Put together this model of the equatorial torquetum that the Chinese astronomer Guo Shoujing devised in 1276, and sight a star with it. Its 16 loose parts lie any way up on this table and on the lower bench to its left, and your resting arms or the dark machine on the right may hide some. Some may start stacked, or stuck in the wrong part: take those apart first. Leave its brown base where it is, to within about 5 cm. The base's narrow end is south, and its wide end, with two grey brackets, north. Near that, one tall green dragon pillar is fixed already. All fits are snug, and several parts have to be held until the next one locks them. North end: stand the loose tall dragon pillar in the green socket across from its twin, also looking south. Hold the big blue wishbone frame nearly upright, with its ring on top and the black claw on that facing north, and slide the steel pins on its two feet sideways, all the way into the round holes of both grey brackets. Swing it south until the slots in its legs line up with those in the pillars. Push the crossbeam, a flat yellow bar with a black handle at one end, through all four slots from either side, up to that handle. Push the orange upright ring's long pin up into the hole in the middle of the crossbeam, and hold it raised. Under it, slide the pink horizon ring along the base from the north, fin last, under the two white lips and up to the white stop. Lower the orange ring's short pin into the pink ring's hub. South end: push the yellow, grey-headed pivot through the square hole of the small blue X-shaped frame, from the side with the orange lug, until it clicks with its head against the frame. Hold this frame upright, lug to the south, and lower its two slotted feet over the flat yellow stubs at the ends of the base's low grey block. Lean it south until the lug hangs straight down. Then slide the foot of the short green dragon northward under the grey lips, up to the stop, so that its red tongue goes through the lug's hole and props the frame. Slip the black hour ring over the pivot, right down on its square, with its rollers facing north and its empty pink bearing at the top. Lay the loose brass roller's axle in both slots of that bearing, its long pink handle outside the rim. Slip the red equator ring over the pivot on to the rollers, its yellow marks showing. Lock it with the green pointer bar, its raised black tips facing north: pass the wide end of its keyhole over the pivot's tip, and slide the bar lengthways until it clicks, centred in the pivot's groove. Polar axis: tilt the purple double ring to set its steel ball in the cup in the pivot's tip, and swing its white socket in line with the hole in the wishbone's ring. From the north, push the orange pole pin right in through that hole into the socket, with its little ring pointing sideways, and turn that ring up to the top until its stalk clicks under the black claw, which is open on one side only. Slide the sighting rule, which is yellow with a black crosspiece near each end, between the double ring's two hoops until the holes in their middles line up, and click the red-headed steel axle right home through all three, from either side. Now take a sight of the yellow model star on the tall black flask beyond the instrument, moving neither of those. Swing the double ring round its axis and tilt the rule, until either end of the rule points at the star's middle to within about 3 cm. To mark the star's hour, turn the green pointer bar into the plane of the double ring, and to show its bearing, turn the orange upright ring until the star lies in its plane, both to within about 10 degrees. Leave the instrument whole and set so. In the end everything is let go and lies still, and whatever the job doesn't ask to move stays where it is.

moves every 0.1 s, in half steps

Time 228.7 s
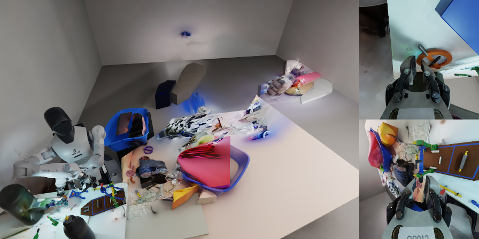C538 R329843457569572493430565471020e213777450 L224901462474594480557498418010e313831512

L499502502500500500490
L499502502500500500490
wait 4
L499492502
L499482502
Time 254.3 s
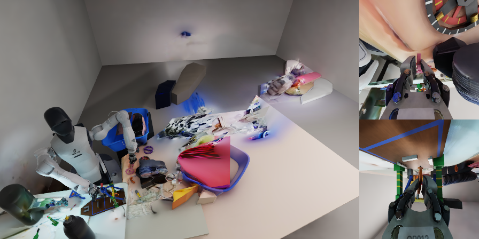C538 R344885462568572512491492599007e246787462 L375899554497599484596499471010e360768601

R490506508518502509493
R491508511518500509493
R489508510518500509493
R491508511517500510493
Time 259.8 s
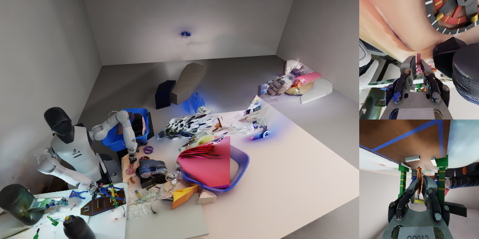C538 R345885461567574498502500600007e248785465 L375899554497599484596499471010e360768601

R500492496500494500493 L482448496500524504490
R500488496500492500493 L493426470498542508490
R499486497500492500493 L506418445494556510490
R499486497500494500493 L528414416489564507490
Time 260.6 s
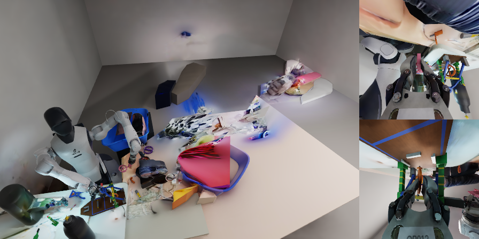C538 R344883460566575505495499600007e246784463 L378868529472595486550503414010e361764590

R504496500 L566460384492516502490
R504496500 L569482383495504497490e511504366
R504496500 L572496382500496493490e501506348
R504496500 L570524393507500485490
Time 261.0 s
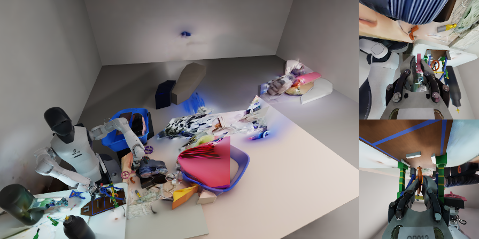C538 R344883460566575504495499600007e246784463 L392864506474595485548499412010e363767566

R503496499 L564540391505506484490
R503496499 L545564392505512484490
R503496499 L534578394508516484490e474596362
R503496499 L508586414507514488490e469598382
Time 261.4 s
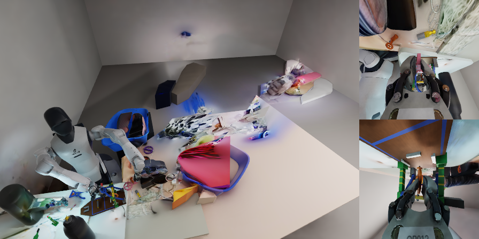C538 R344882460566575504495499600007e246784463 L399876484483598489540497408010e361782542

R503496499 L497588435508512491490
Re494504491 L490570463507506497490
Re494506491 L485552474
L491524488
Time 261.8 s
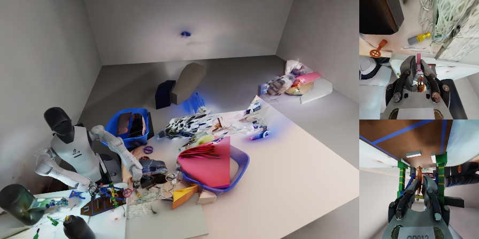C538 R344882460566575504495499600007e245785462 L397887476485599493536499407010e358795532

L498510496
hold
hold
hold
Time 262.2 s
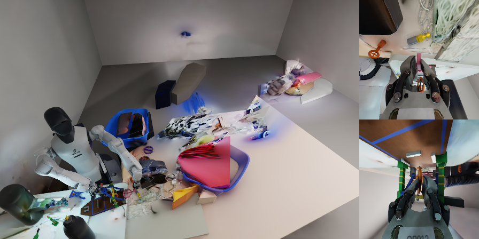C538 R344882460566575504495499600007e245785462 L397888476485599493536499407010e358796531

hold
R503500499498500496493 L489502495
R503500499499502495493 L479502492
R501502503499502495493 L472500488
R498504503499502495493 L473498486
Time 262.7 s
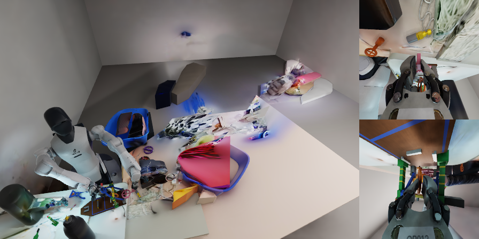C538 R345882460569572502496501600007e245785462 L394889475486599494537499407010e357794531

R498504503 L471500487
R498504503498502496493 L464502485e481478481
R498504503 L464502485e476480478
R495504504 L479502496
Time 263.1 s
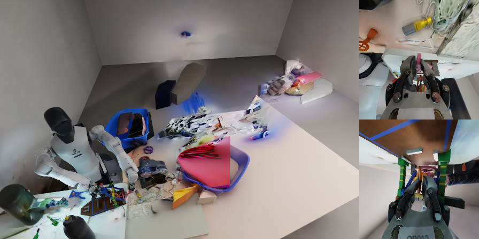C538 R346882460571570500498502600007e244785461 L388889471484598492537499407010e354791528

R495504504 L482502496
R495504504 L474504493
R497504505 L480506495
R497504505 L486506496e485492486
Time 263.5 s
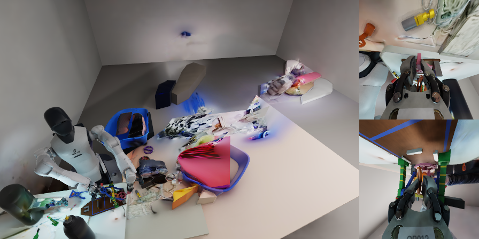C538 R346882460571570500498502600007e244785461 L384890470484598493537499407010e352789527

R497504505 L493506496e483496485
R497504505 L499506502
R497504505 L500506500
R498504503 L495508497
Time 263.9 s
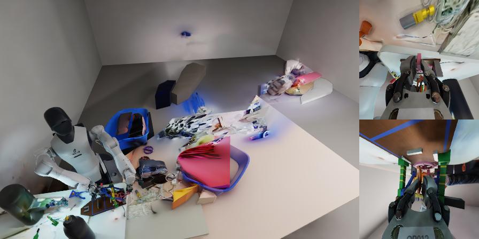C538 R345882460571570500498502600007e244785461 L383892470485599493537499407010e350789525

R498502503 L494508499
R498502503 L494508499e486498489
R498502503 L492508498e485498486
R498502503 L496510502
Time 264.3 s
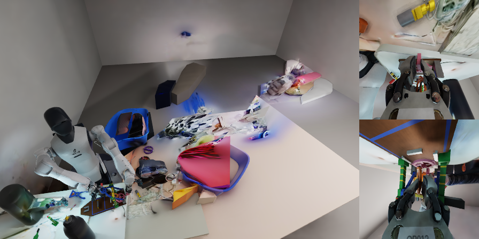C538 R345882460571570500498502600007e244785461 L381893469485599493536499407010e348789523

R498502503 L496508502500500496490
R498502503 L496506500
L496502502
hold
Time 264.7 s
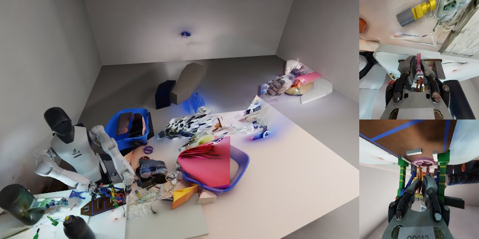C538 R345882460571570500498502600007e244785461 L380894469486599493536498407010e348789523

hold
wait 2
L501502498502502501490
L500502496502504501490
L497502493
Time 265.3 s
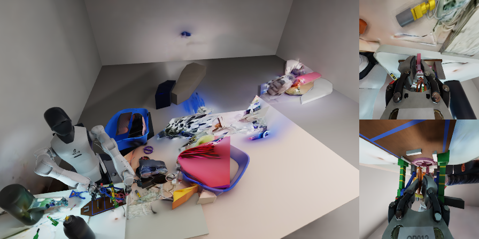C538 R345882460571571500498502600007e244785461 L380894468486599494535499406010e347790522

L494502494
L491502495
L490502496e486500489
L490502496e484500488
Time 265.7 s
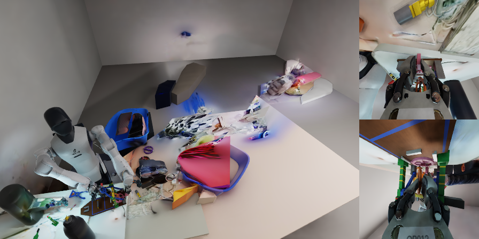C538 R345882460571571500498502600007e244785461 L379894467486599493535499406010e346790521

L491502499
L491502499
L489502498
L491502499
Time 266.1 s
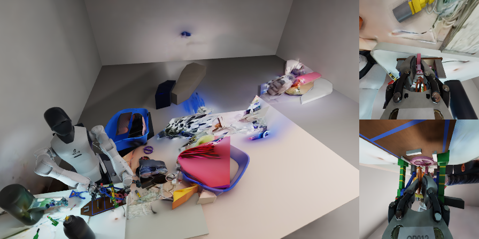C538 R345882460571571500497502600007e244785461 L378894467486599494535499406010e345789520

L494502499
L496502500
L496502500
L497502501
hold
L497502501
L497502501
L497502501
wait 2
L492502498
L488502497
L484502495
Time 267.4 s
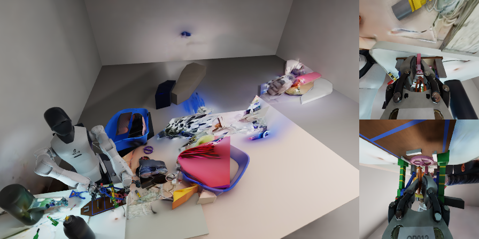C538 R345882460571571500497502600007e244785461 L377894466486599494535499406010e344789520

L480502495
L480502495
L480502495
L484502495
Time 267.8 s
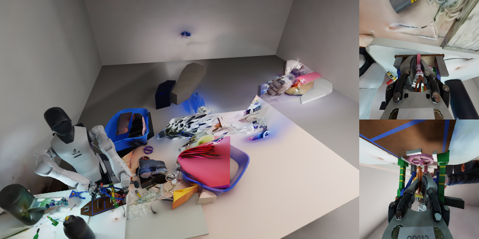C538 R345882460571571500497502600007e244785461 L374894465486599494535499406010e343788519

L484502495
L484502495
L483502497
L488502497
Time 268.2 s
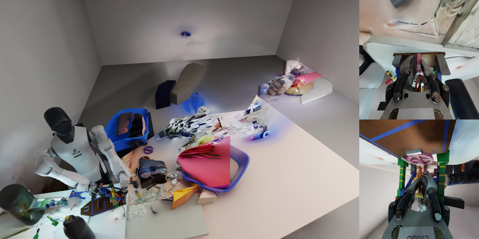C538 R345882460571571500497502600007e244785461 L372894465486599494535499406010e342787519

L491502499
L496502500
L496502500
L496502500
L496502500
L496502500
L496502500
L496502500
L496502500
L496502500
L496502500
L496502500
R500506500 L496502500
R500512500 L496502500
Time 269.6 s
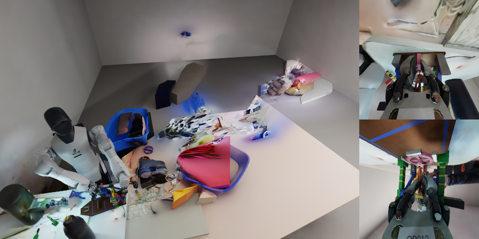C538 R345883460571571500497502600007e244785461 L372894464486599494535499406010e342787519

R500512500 L496502500
R501508498 L496502500
R501508498 L496502500
R501508498 L496502500
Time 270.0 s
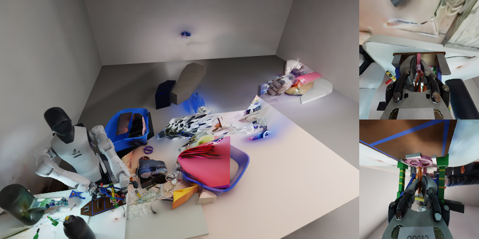C538 R345884460571571500497502600007e245787461 L372894464486599494535499406010e342787519

R501506498 L496502500
R500508500 L496502500
R500506500 L496502500
L496502500
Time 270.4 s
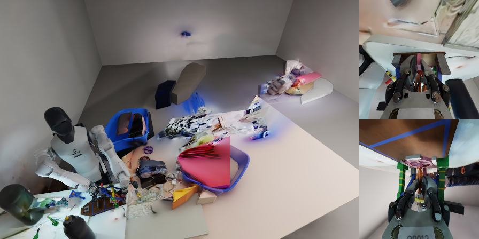C538 R345885460571570500497502600007e245787461 L372894464486599494535499406010e342787519

L496502500
L496502500
L496502500
L496502500
L496502500
L496502500
L496502500
L496502500
L496502500
L496502500
L496502500
L496502500500500500514
L496502500500500500511
L497502501500500500508
L505496499
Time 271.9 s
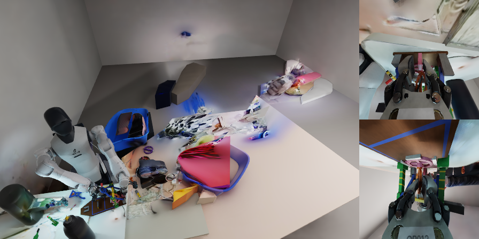C538 R345885460571570500497502600007e245787461 L371895465485599494535500406020e342787518

L505496499
L505496499
L507494497
L507494497
L508478498
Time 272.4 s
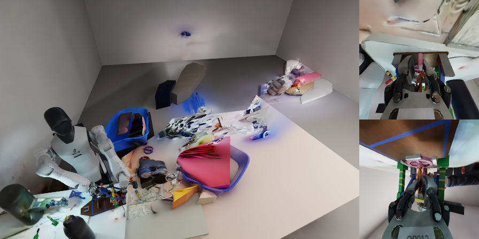C538 R345885460571570500497502600007e245787461 L371895465485599494535500406020e342787519

L512460500
L513446501
L513442501
L512452500
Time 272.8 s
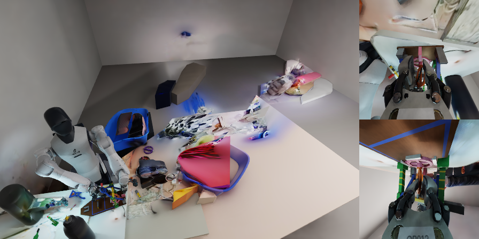C538 R345885460571570500497502600007e245787461 L372887465485599494535499406020e341782520

L509464501
L506480501
L504490500
L504496500
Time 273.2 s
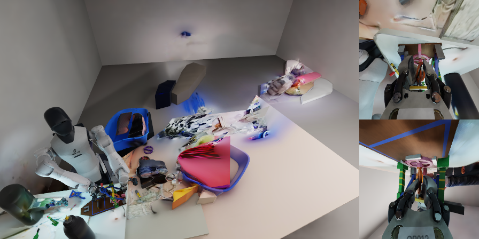C538 R345885460571570500497502600007e245787461 L373882465486599494535499406020e341779521

L504496500
L504496500
L504496500
L504496500
L504496500
L504498500
hold
Le491502495
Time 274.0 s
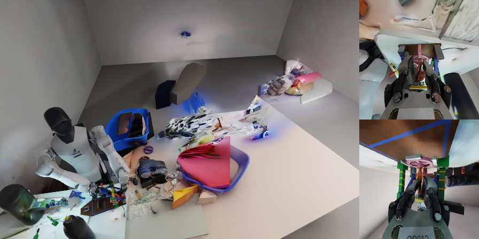C538 R345885460571570500497502600007e245787461 L373882465486599494535499406020e341779521

Le491502495
hold
hold
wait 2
R498502499502500501515
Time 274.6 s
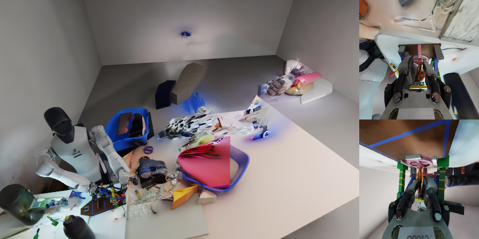C538 R345885460571570500497502600008e245787461 L373882465486599494535499406020e340779520

R498502499502500501515
R498500499500500500512
R503494499
R503494499
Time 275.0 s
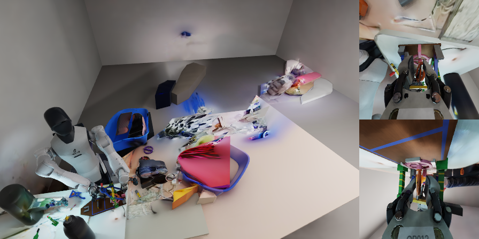C538 R345886461570571501497502600020e245788461 L373882465486599494535499406020e340779520

R504492498
R504492498
R505490496
R505488491
R506486490
R506484487
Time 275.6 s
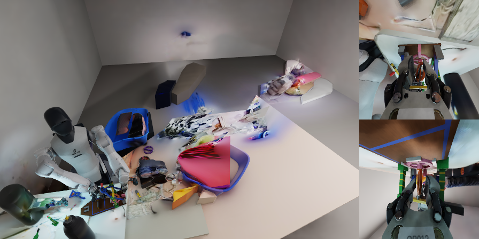C538 R345886460570571501497501600020e245788461 L373882465486599494535499406020e340779520

R504486486
R503490480499498497500
R501492479499496497500
R502492478499496497500
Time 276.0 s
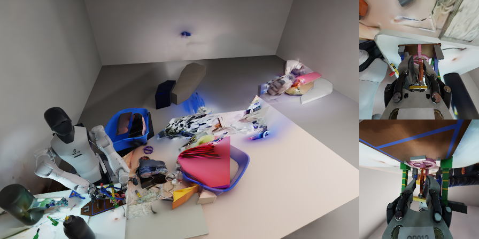C538 R345885457571571502495502600020e245788460 L373882465486599494535499406020e340779520

R504492482
R505492480498496499500
R506494483
R509494482
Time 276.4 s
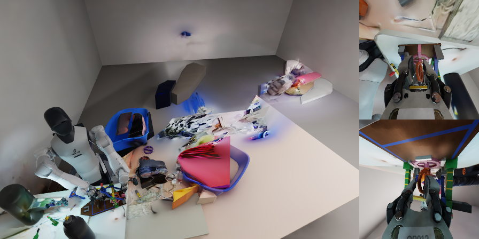C538 R345885454570571504492502600020e245789460 L373882465486599494535499406020e340779520

R508494486501498498500
R507494488
R507494488e509500508
R509494489498498499500e509500508
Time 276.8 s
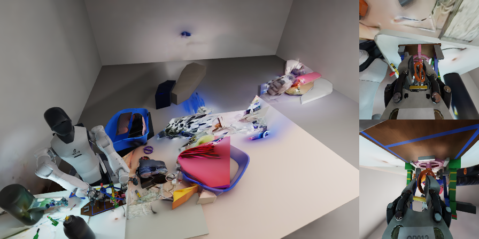C538 R346885452570571505491502600020e245790460 L373882465486599494535499406020e340779520

R511492490
R510492487499498497500
R491490499
R475486503
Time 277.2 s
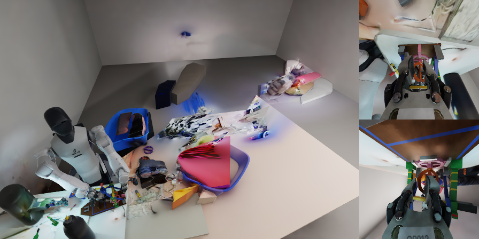C538 R345885452571571506490502599020e245789460 L373882465486599494535499406020e340779520

R480486502
R478478501
R471468501
R471466498
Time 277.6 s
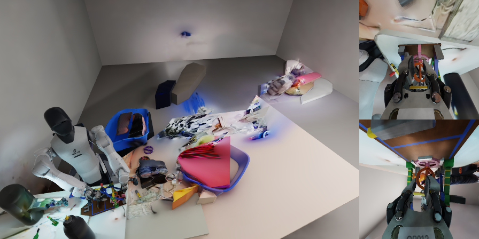C538 R339882452570571506490502599020e241784459 L373882465486599494535499406020e340779520

R478472498e486466508
R489482498e495480509
R498490499
R504492500
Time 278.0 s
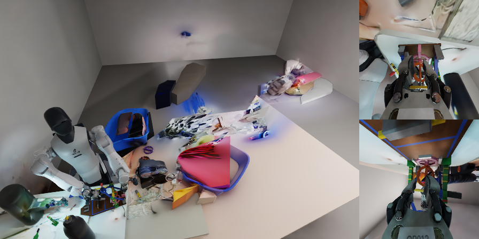C538 R337880452570571506490502599020e240781460 L373882465486599494535499406020e340779520

R504492500
R504492500
R504492500
R504492500
R503492499
R503494499
R502496501
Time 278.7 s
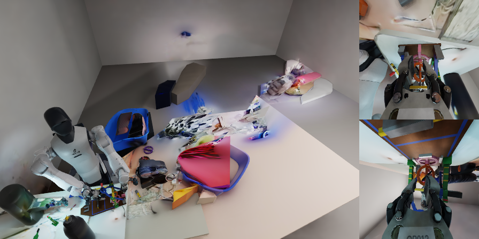C538 R337879452571570505490503599020e239780460 L373882465486599494535499406020e340779520

hold
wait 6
R484494481501500505517 L499490525492498502514
R467488459503500511517 L499478551485498505514
R444474426502500527511 L480466586471494508509
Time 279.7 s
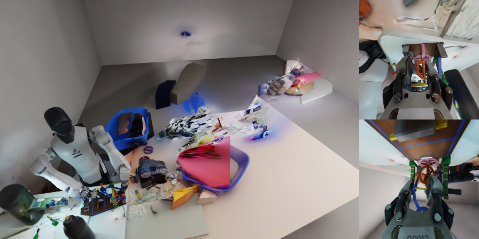C538 R332878448565575509488499599036e238779460 L373880471484597484535491407032e341771526

R429464412503500542500 L457462600458492512500
R428448407503500553500 L423466610452490517500
R427446413502498562500 L407470602446492519500
R422448417496500563500 L392476596444492519500
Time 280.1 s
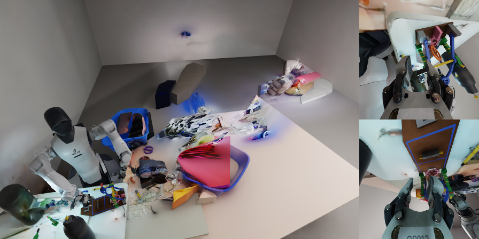C538 R318869435535593513489491599037e237777460 L362873488478586454540464415033e345755544

R413458421494502564500 L386480590444492519500e558492632
R402470423492508556500 L379488583443494521500e572530617
R397482427488512547500 L378492573440494522500
R385494435485516540500 L374512561443498521500
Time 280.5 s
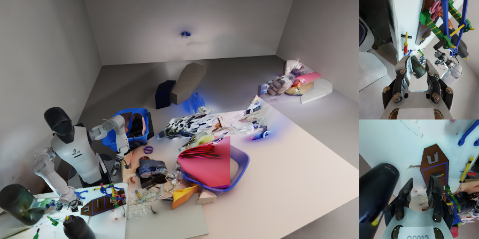C538 R299861420495600507497493600037e242783460 L340868504471554421546436439033e358759566

R381500441484520535500 L372530548445500520500
R371502450486524531500e486468508 L379554513457504516500e577694570
R370504456488526528500e488468509 L388570483468506513500e547700573
R364504461493528526500 L402562445491504504500
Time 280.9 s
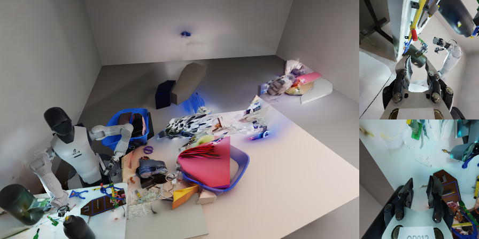C538 R273862410473596501515504599037e239778461 L314879508463525410550424458033e373794575

R365506471498530522500 L398558428514504499500e501584430
R381506484503530518500 L385534423540508499500e493522423
R400506495506526513500e483492494 L397516423558504498500
R428506498506520509500e492496498 L403488424561504495500
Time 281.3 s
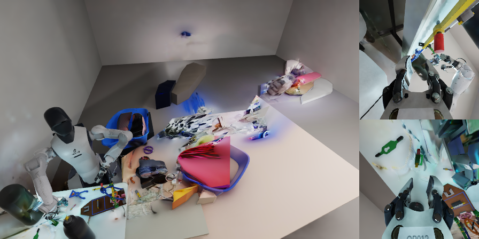C538 R253864408464593510533503594037e233776458 L296890493464556425549443434033e371799559

R441504497505514508500 L412478430561504493500
R460508501506512506500 L421472433560502494500
R463512503506512506500 L427472432560502494500
R478508501502506504500 L439474435554500493500
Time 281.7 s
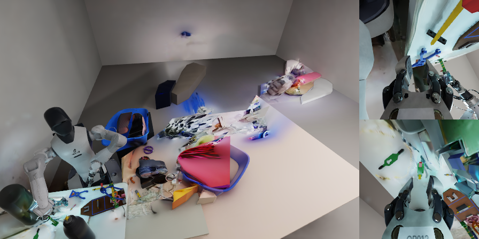C538 R246865408462591515540501592037e232777457 L283889484467584457548476416033e363792541

R488504500 L447478437546498493500
R496500500e514500508 L463488456535498493500e463532445
Re517500510 L473494467522500495500e481556470
R495498497 L482500487513498501500
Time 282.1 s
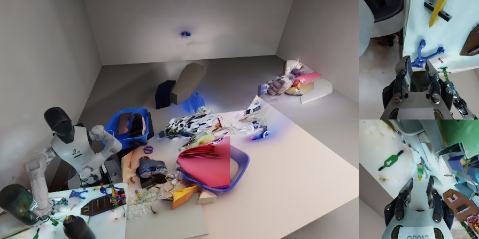C538 R245865408462591516540501591037e233777458 L274888475472594482548498412033e355796528

R497500498 L491498492
hold
hold
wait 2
R493514500 L497514498
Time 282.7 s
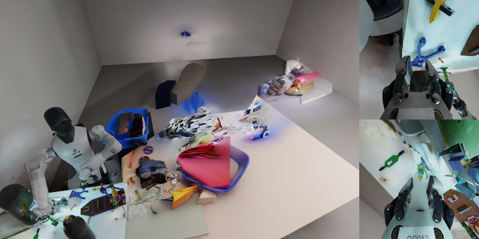C538 R245865408462591516540501591037e233777458 L274888474471594483548499413033e354799528

R489526503 L491530495
R486530508 L489544495500502500500e494556494
R486528508 L489548495e497570498
R487528506 L485538498
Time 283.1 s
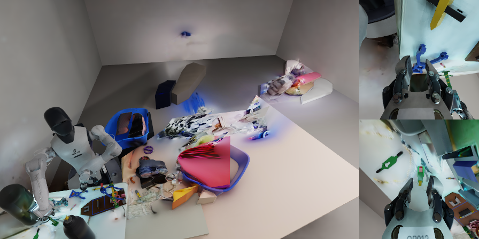C538 R243871409462591515540501591037e234778458 L272896473471594483547499412033e353807527

R486528508e515512502 L488528497
R486528508e517512503 L493518496e499542506
R484524504 L498512499e503546511
R489516503 L496504500502498501466
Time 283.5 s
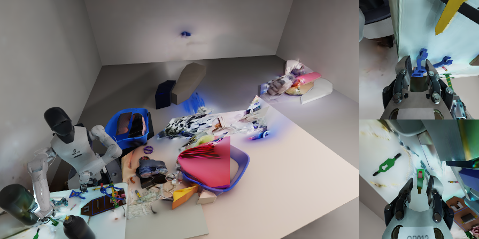C538 R241876410462591516541501591037e236779458 L271899473471594484547499412027e353814527

R493510503 L498500499500498500466
R496504502502500501463 L499500497498500499479e502518508
R497502501502500501463 L500500500500500500490e502516508
R498500499502500501475 L499500502501500503490
